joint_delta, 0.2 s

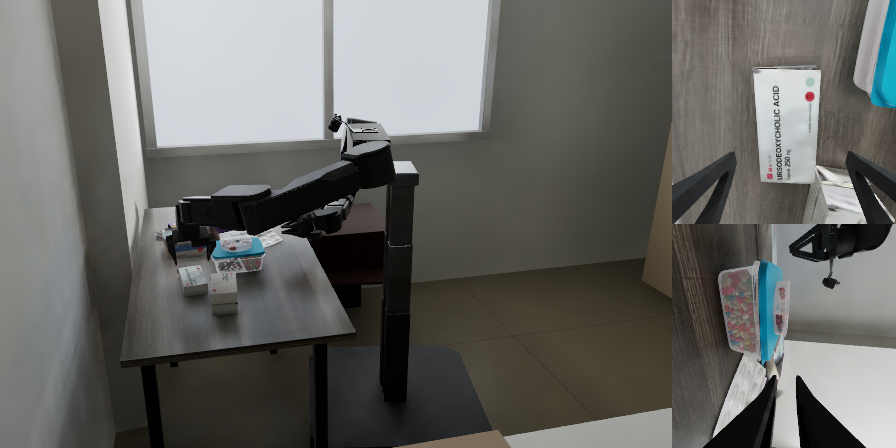R joints -10 36 77 -129 69 10 67, 378 -59 103, 97 24 -8, 7 6 100, 16. L joints 77 -31 -89 66 75 -36 -68, 652 157 93, 6 -16 -99, -95 -31 -1, 93. Torso joints 100. Base. Camera 292 1880 829, -4 -94 -34, -100 5 0

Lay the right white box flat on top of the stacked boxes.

R500500500500500500500501 L502500500499501500500501 B500500500
